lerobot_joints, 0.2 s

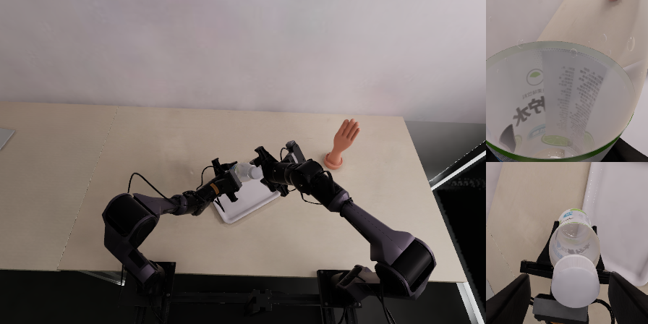R joints 43 88 -72 7 41 82, 289 -19 258, 45 48 -75, -52 -54 -66, 63. L joints -37 99 -35 2 -39 42, 355 54 129, 75 -55 -35, -63 -47 -62, 59. Camera -113 28 951, 53 1 -85, 6 -100 3
{"right_j1.pos": 42.8, "right_j2.pos": 87.7, "right_j3.pos": -72.0, "right_j4.pos": 7.2, "right_j5.pos": 41.0, "right_j6.pos": 81.9, "right_grip.pos": 63, "left_j1.pos": -37.4, "left_j2.pos": 98.8, "left_j3.pos": -34.9, "left_j4.pos": 2.2, "left_j5.pos": -38.8, "left_j6.pos": 41.6, "left_grip.pos": 59}

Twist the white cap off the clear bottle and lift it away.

{"right_j1.pos": 42.8, "right_j2.pos": 89.0, "right_j3.pos": -71.1, "right_j4.pos": 8.3, "right_j5.pos": 40.1, "right_j6.pos": 81.3, "right_grip.pos": 64, "left_j1.pos": -37.4, "left_j2.pos": 98.8, "left_j3.pos": -34.9, "left_j4.pos": 2.2, "left_j5.pos": -38.8, "left_j6.pos": 41.6, "left_grip.pos": 53}
